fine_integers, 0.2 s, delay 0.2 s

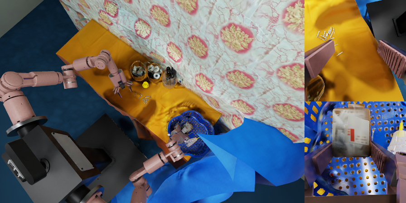R 561 -292 38, 47 -3 -88, -5 -100 1, 58. L 436 146 139, -10 -46 -88, -97 23 -1, 71. Camera 295 -259 1365, 18 19 -96, 73 -69 0
56094,-29248,3808,30284,-729,7646,5826,43646,14605,13913,16944,-21374,4318,7071

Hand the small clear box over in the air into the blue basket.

56018,-29290,3304,30287,-744,7643,7508,43646,14604,13912,16954,-21367,4289,7250
